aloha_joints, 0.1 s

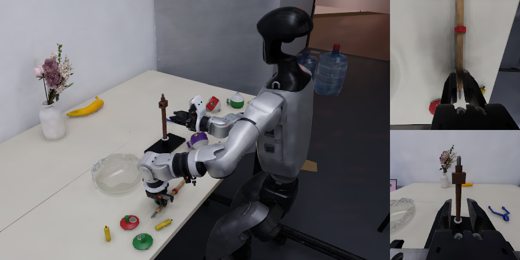R joints -35 1 56 4 22 9 -62, 343 64 144, 100 10 0, 10 -100 -1, 29. L joints -17 75 -24 25 -1 -14 -72, 207 317 14, 1 -23 -97, -100 -6 1, 9. Camera -264 889 718, 46 -72 -52, -84 -54 0
[-0.298, 1.308, -0.421, 0.430, -0.016, -0.244, -1.248, 0.11, -0.614, 0.016, 0.984, 0.064, 0.385, 0.156, -1.079, 0.34]

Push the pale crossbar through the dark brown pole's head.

[-0.298, 1.308, -0.421, 0.429, -0.016, -0.243, -1.248, 0.00, -0.614, 0.016, 0.984, 0.064, 0.385, 0.156, -1.079, 0.34]
